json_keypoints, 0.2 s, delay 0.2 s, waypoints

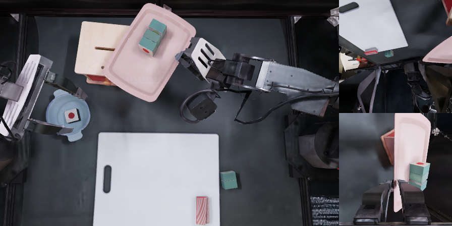R 208 -53 186, 39 60 -70, 32 62 72, 7. L 73 174 235, -18 -58 -80, 95 -30 1, 59. Camera 2 -2 728, 14 -4 -99, -1 -100 4
{"right": {"points": [160.6, -125.3, 269.8, 203.2, -61.2, 176.7, 211.9, -44.7, 195.9]}, "left": {"points": [94.1, 243.0, 330.7, 110.7, 161.7, 235.5, 35.3, 185.7, 234.8]}}

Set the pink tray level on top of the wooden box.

{"right": {"points": [181.7, -111.9, 264.9, 217.4, -39.9, 175.2, 223.6, -27.6, 189.7]}, "left": {"points": [93.0, 243.7, 329.8, 109.2, 162.1, 234.9, 34.9, 186.1, 233.7]}}
